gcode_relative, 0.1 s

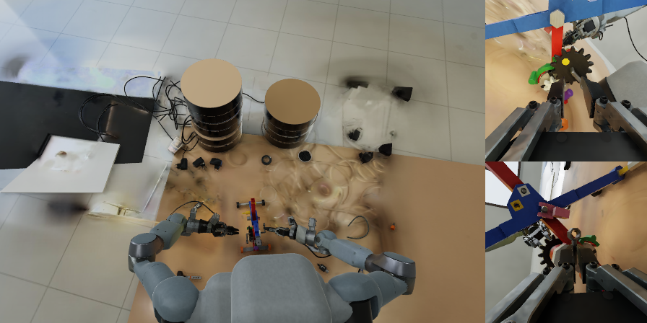R 302 -69 123, 29 90 -32, 18 -38 -91, 7. L 292 74 131, -16 -97 -17, -73 0 68, 22. Camera 66 52 1517, 40 -2 -92, -5 -100 0

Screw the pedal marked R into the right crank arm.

T1 G91 G1 X0.4 Y-0.1 Z-1.0 A-0.3 B2.9 C0.3 S0.0
T2 G91 G1 X0.2 Y-1.2 Z0.7 A0.0 B0.0 C0.0 S22.4
